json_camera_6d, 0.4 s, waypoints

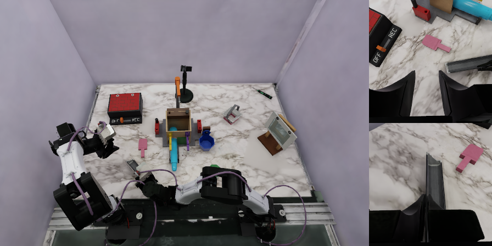R -207 244 935, -69 -43 58, 71 -58 40, 3. L -306 90 891, 64 -18 75, 59 74 -33, 41. Camera 954, 2 -56 -83
{"right": {"position": [-0.207, 0.244, 0.935], "rotation": [-0.164, -0.691, -0.704, 0.709, -0.579, 0.403], "gripper": 0.003}, "left": {"position": [-0.306, 0.090, 0.891], "rotation": [0.496, -0.649, -0.576, 0.590, 0.739, -0.325], "gripper": 0.041}}

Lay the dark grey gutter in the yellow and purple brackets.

{"right": {"position": [-0.208, 0.222, 0.898], "rotation": [-0.198, -0.690, -0.696, 0.700, -0.596, 0.393], "gripper": 0.000}, "left": {"position": [-0.306, 0.091, 0.891], "rotation": [0.496, -0.650, -0.576, 0.590, 0.739, -0.326], "gripper": 0.042}}
